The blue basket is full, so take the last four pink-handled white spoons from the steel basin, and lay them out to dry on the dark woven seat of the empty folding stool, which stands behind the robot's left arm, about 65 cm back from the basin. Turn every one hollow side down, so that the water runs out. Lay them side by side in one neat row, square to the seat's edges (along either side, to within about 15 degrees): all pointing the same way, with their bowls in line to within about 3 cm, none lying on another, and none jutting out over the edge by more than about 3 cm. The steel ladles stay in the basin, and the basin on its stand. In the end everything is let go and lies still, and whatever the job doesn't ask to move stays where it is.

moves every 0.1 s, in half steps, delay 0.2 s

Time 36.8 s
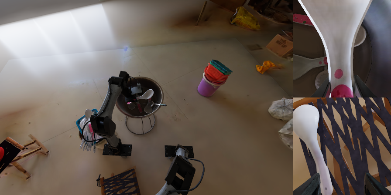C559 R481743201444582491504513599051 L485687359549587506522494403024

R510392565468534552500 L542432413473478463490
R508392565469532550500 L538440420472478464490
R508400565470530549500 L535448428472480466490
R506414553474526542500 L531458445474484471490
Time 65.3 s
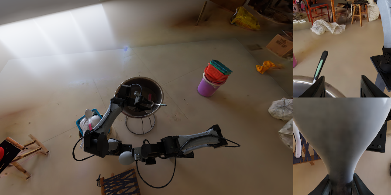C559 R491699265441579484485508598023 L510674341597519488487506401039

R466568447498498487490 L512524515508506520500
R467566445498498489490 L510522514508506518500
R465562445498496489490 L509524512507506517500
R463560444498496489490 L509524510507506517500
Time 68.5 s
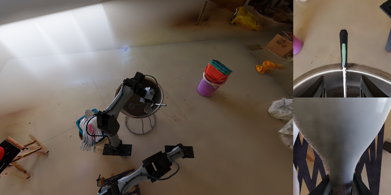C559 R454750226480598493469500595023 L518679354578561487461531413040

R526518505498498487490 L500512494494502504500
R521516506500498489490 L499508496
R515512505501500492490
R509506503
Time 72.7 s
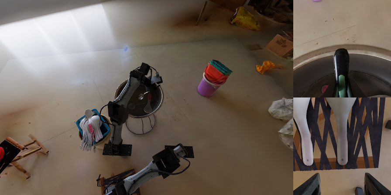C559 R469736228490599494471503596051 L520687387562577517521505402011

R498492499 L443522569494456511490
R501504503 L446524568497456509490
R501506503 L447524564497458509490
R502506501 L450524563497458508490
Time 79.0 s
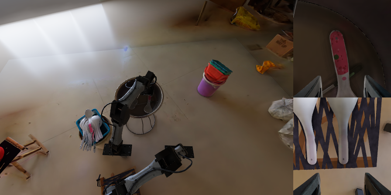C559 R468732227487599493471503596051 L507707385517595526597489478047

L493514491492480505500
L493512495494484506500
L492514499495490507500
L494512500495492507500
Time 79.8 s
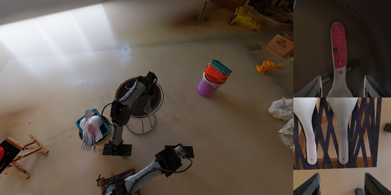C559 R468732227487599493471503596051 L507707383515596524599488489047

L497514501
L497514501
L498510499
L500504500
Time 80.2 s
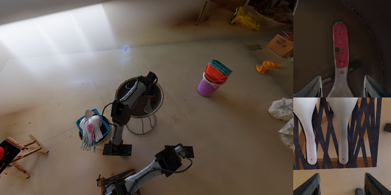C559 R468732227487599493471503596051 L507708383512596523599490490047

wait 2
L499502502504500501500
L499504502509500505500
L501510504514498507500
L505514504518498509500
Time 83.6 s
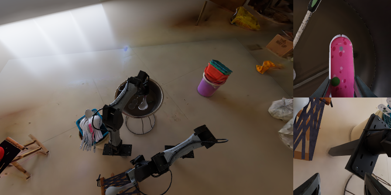C559 R481712259432574506457454578051 L500698379530592527595471492025

R522440570522490533500 L486458427486508474490
R524438568520492533500 L485452429489506472490
R524438564518490532500 L483448430493504472490
R515458540515490524500 L491454443496504477490
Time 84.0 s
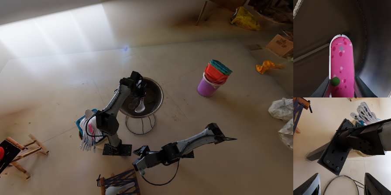C559 R486702271420559509464440571051 L496693370542589519591458494025

R516460538515488524500 L491456443496504477490
R520456539516488525500 L493458442494506476490
R525448554517490530500 L487458436492504474490
R520454533514490526500 L492460446495504479490
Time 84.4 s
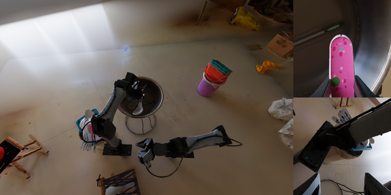C559 R489694281413548512471430566051 L493689364550585517586450496025

R518452528516486527500 L494456440496504477490
R517454530518486526500 L495456437497504473490
R523448547519488530500 L491458431494502470490
R525436543523488536500 L493450425495502466490
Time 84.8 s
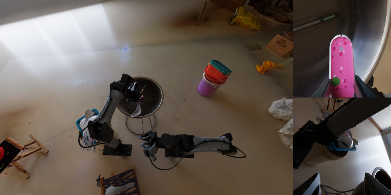C559 R494686290408535515480423560051 L491686358557581515582443499025

R523434536527484537500 L498446423496502464490
R518442521526480533500 L501450426495502466490
R517436523531482537500 L505446421495500462490
R519432524536482541500 L509442416493498455490
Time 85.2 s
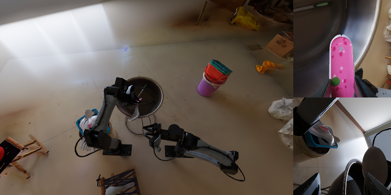C559 R499679302405521521494416554051 L489682350566574515574433502025

R512444507531482532500 L510452431492500463490
R511442504536484534500 L517444430494498457490
R510440502542486537500 L523440430492496452490
R512452515545494535500 L529438425493494449490
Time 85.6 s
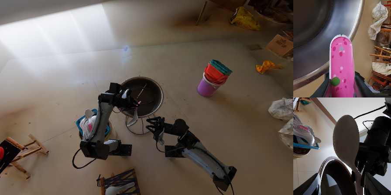C559 R502672310403505522506410543051 L488677341576563515564423505025

R509456512542498532500 L535430434498494448490
R506456500538496531500 L534432448498496452490
R509462493530498524500 L526448469498498465490
R508470495527500520500 L526452475498500470490
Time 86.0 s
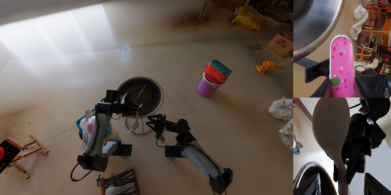C559 R502668313403488520517406528051 L491672332586548518547412510025

R508476495523500519500 L525458477499502472490
R507486498520502516500 L522460474501502473490
R506492500516502514500 L520458475503502475490
R509488499514504514500 L517458476504502478490
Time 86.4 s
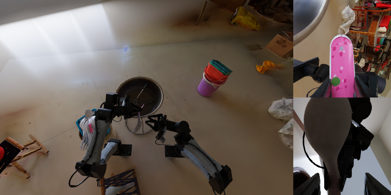C559 R502664313404478517525405517051 L494669329590538520536408514025

R509490499511504510500 L514464479504504482490
R509492499511504510500 L514466479504504482490
R506496500511504510500 L516466480504504482490
R506502502510504508500 L515468478506504483490
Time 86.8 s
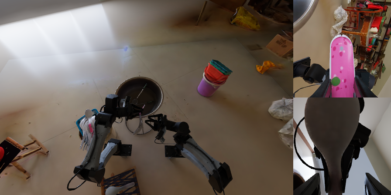C559 R502663313405473515529405511051 L496666328592532522529406515025

R506500502506504506500 L511470483507504488490
R508496501506504506500 L505472487508502490490
R508498501504504506500 L504478489506502494490
R506502502503504503500 L502480488506504494490
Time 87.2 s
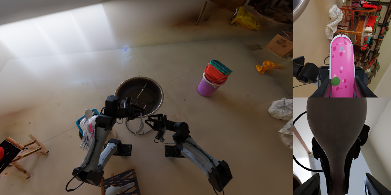C559 R502663313406470514531405509051 L498664326594528522525404515025

R506502502 L502484488506504496490
R505500504 L502486488506504496490
R503500503 L502488490503504497490
L501492492
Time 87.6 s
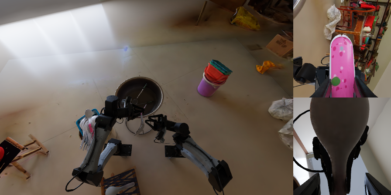C559 R503663313406469514532406507051 L498663326594526522523404514025

L501498496
L501498496
hold
hold
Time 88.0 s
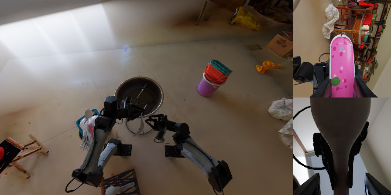C559 R503663313406468515533406506051 L498662325595524521522403512025

hold
R486498503
R472496507
R453488513
R439474516499502502500
R446458514504504506500
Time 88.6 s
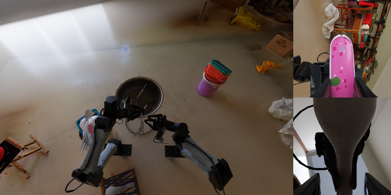C559 R501664314406470515532405508051 L498662325595524521522403512025

R457456512506506506500
R478464509506504506500 L500498500
R488474504505502504500
R497476501505502504460
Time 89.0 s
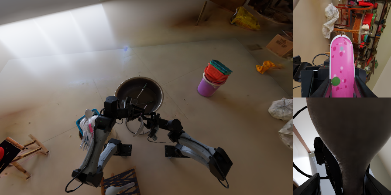C559 R492663316406471516531405509051 L498662325595524521522403512025

R497478497505500504460
R495488496502498501463 L500496500
R495488496501498503463 L500494500
R495488496501498503464 L500496500
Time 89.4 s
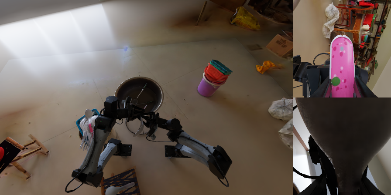C559 R491662317406470518532405507037 L498662325595525521522403513025

R495488496
R498486495 L500496500503500499524
R498484495 L500496500503500499524
R505486493 L492494499503500499520
R512478496497498508490 L487502495
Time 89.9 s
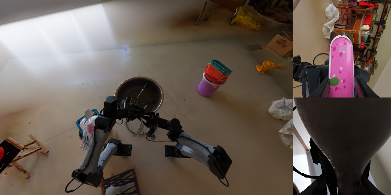C559 R491663317406471517530405506036 L498662325594525522522403513037

R524484492494498504490 L472496494504502501500
R536490490492500504490 L458486491506502502500
R545498482486506497490 L445466510514496509500
R500500500500500500500 L500500500500500500500
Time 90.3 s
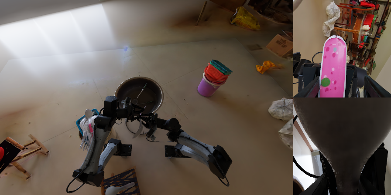C559 R490664315404475515527404508030 L497663325595526519522405520047

R500500500500500500504 L500500500500500500500
R478524513496498494500 L525536484487510500500
R492512505 L500518506491496501500
R501498496 L497504508
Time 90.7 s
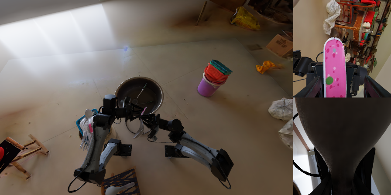C559 R492662315405473517528404507024 L496662324595527517524404518047

R501498496 L497506508
R501498496 L498508506
R501498496 L498508506
L496508505
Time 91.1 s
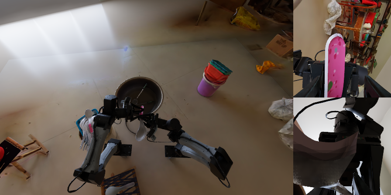C559 R491664316405475517527404508025 L496662324595527518523405518047

L499510504
L499508502
L500506500
hold
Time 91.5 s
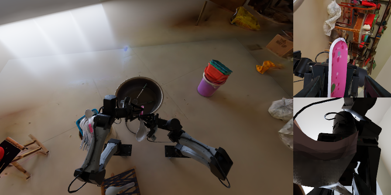C559 R491663316405474517527404507025 L496663325595527519523405520047

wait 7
L500502500502502505500
L502502501503504510500
L502502501505506521500
L502498505508508531500
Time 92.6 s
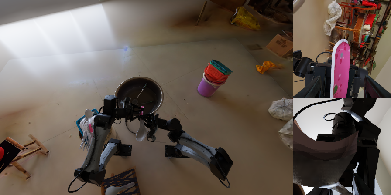C559 R491663315405474517527404507025 L496663325594527518524405520047

L502502505511510540500
L501510503511512546500
L497518501509512550500
L494522500511510553500
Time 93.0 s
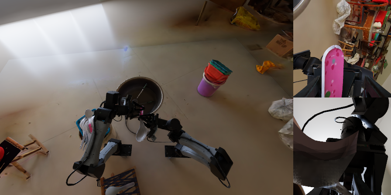C559 R491663315405474517527404507025 L497662326591538514536408516047

L490522498511510553500
L489522500511510553500
L488522504509510550500
L486524503509508550500
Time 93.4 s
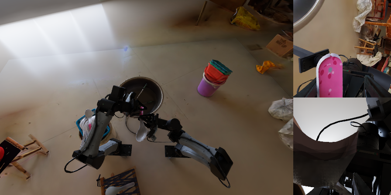C559 R491663315405474517527404507025 L499663327581557510557418508047

L484520503508506543500
L483516500506504536500
L483512500504502525500
L485510499502500518500
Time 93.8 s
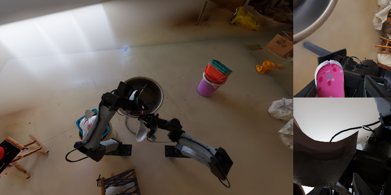C559 R491663315405474517527404508025 L499665328569572508572431501047

L488506498502500511500
L492502499504500508500
L494500500504500508500
L496500501
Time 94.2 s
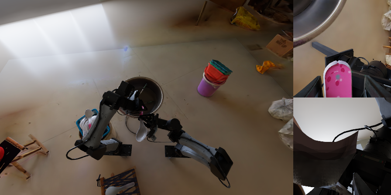C559 R491663315405474517527404508025 L498666328564576508576436501047

hold
hold
hold
hold
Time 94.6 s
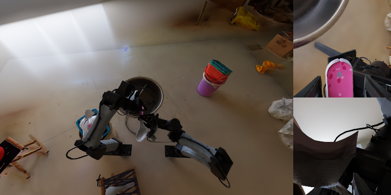C559 R491663315405474517527404508025 L497666328562578509578438499047

hold
hold
L502498501499500497460
L502498501499500497460
L502498501499500497473
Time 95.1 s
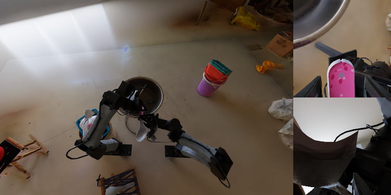C559 R491663315405474517527404508025 L497666328562578509579438500037

L503498499499500497475
L503498499499500497475
L503498499501500498475
hold
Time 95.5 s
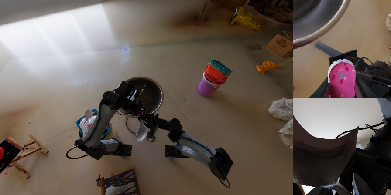C559 R491663315405474517527404508026 L497666328562578509579438500025

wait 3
R500500500500500500526
R500500500500500500526 L500498500
R507504498500500500514
R514506497
R529506491504498501500 L499498497499500497490
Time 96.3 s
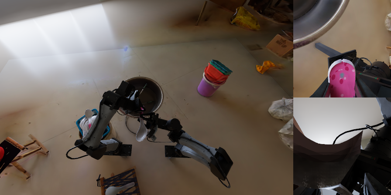C559 R491663315405474517527404508051 L497666328562578509578438499025

R538508488504496499500 L500496494500500494490
R545504482511494500500 L504490489500502487490
R546498472515488499500 L505486485502504482490
R538494465519482500500 L511480483503504474490
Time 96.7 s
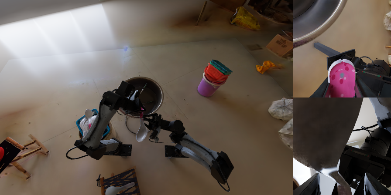C559 R496663313405472515529404505051 L498666328564577508577436499025

R531490460522480499500 L511476483505506470490
R523488459523480502500 L515472482504506465490
R524482458525480503500 L517468483505506463490
R519484464522484504500 L519468482505508462490
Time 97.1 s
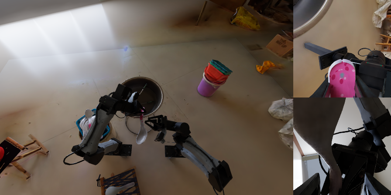C559 R503660309405469506531405497051 L498663324573568508569427496025

R517486470518486502500 L519464483505508462490
R515490478515490501500 L519462483505508462490
R512494483511492500500 L518462485505506462490
R510496489508494501500 L518464485505506463490
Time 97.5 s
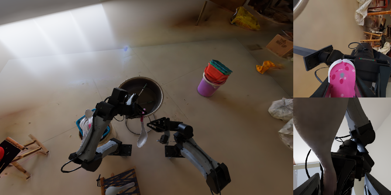C559 R506657304406467495534407488051 L500659320584554507555417492025

R509498493506494500500 L517464489506506466490
R507500498 L515466495505506470490
R504502501 L510474502504504478490
R504502499502500501500 L509478503502502482490
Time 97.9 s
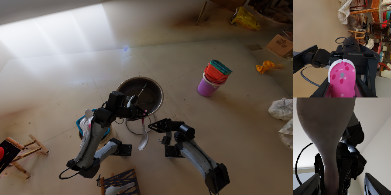C559 R507656301406467489535408484051 L502656316592539506539409488025

R504500501 L508480501502502482490
R505500504502500501500 L508480496502502482490
R504502506 L508480496504502482490
R504502506 L507480498504502484490
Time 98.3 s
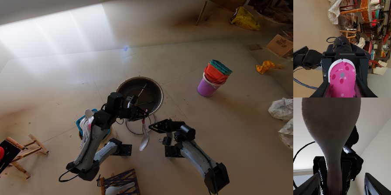C559 R508655299407466486536408483051 L503653315595530505531406487025

R502504507 L505486504504502489490
R501504509 L504490506502500494490
R500504511 L504492506
R500504511 L504496506
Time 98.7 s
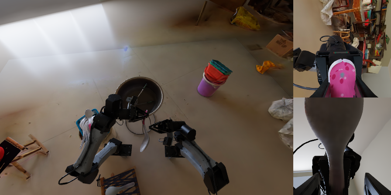C559 R508654299407466485536409482051 L503651314597524504524404485025

R499504508 L502496507
R499504508 L502498507
R500504506 L502500505
R500502506 L501500504
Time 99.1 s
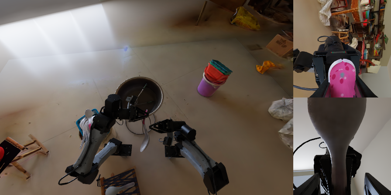C559 R509655299407466486536408482051 L504650314597523505523404485025

L501502504
hold
hold
hold
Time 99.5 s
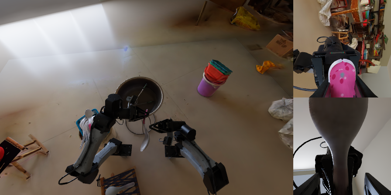C559 R509655300407467487535408482051 L504650315597523505523404485025

hold
hold
hold
hold
hold
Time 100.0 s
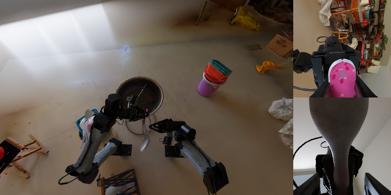C559 R509655300407467487535408483051 L504650315597523505523404485025

R485496501
R470494502
R449484499
R439470499505504504500
R443468505508508503500
R449476511506512502500
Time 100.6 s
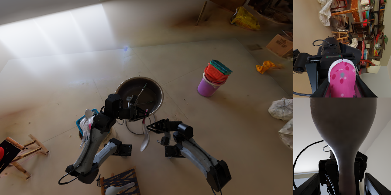C559 R504655299407467484535407486051 L504650315597523505523404485025

R470484512506512502500 L500500500
R487484506507508505500 L500498500
R497482501509506505460
R502478494511502506460 L500500500
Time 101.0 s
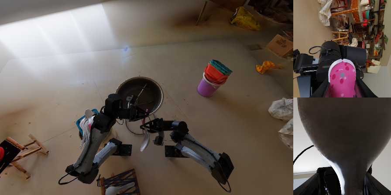C559 R496654300406468487534407487051 L504650315597523505523404485025

R500488494508500503467 L501496498
R496498494503498499477 L501494498
R496498494503498499477 L500494500
R498498495501498498477 L500496500
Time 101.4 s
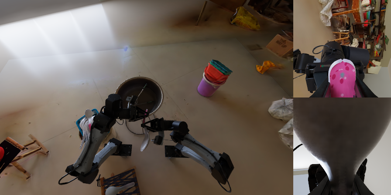C559 R497652300407465488536409482023 L504651315597524505524404485025

R498498495 L501496498501502498523
R498496495 L501494498501502498523
R502498494 L494494498501502498521
R513490494505498504490 L486494497
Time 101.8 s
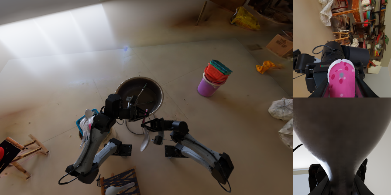C559 R496652300406467488535408483023 L504651315597523505524404485036

R528494493503498503490 L473486499
R541502493499498502490 L460480498
R544520484488498498490 L467464503
R539540474477494492490 L477454504496508501500
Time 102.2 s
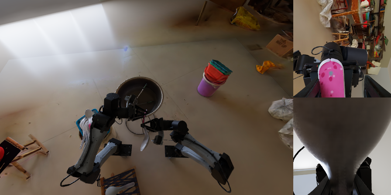C559 R497653301406468489533407485023 L501649316597523507524404485047

R522544463471492487490 L500448511494510500500
R503548463465492485490 L517446519491506501500
R491550473464494483490 L524454517491504501500
R480554480466500481490 L532452524491502501500
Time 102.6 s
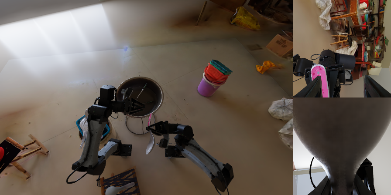C559 R503656296406469490532406491023 L499640322597523507524404483047

R473552486470506483490 L537446533493498502500
R468548482474508484490 L540444542495496502500
R463546480476512483490 L542446549496494501500
R459546479478514484490 L543446552496494501500
